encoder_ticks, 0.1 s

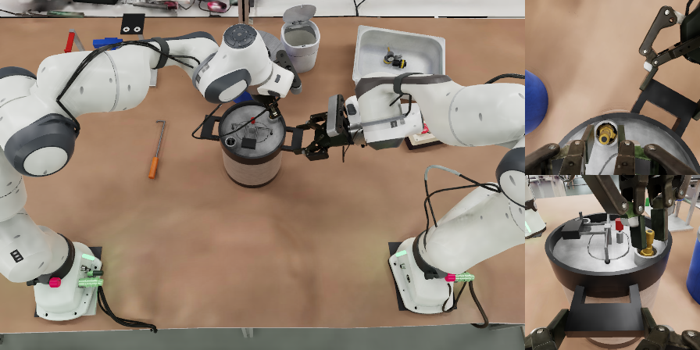R joints 41 -11 -3 -157 111 142 -141, 321 -153 190, 14 84 -53, 99 -16 0, 77. L joints -49 22 -11 -100 2 135 11, 386 -85 243, 10 -25 -96, -94 -35 0, 29. Camera -288 -23 1250, 42 -2 -91, -2 -100 2
2513,1928,2009,259,3307,3659,439,77,1488,2300,1927,912,2075,3588,2174,29

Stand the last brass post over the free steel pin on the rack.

2513,1928,2009,259,3307,3659,439,38,1488,2301,1928,910,2075,3594,2173,25
